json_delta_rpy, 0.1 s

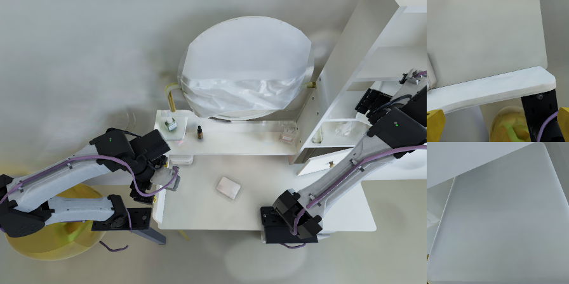R 195 -495 414, 72 -47 -51, -54 -84 0, 85. L 72 142 190, -5 -19 -98, -97 23 0, 94. Camera -172 -37 878, 50 0 -87, -1 -100 -1

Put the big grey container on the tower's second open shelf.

{"right": {"position": {"x": 0.3, "y": 0.1, "z": -1.3}, "rotation": {"roll": 0.2, "pitch": 0.1, "yaw": -0.1}, "grip": 1.00}, "left": {"grip": 1.00}}
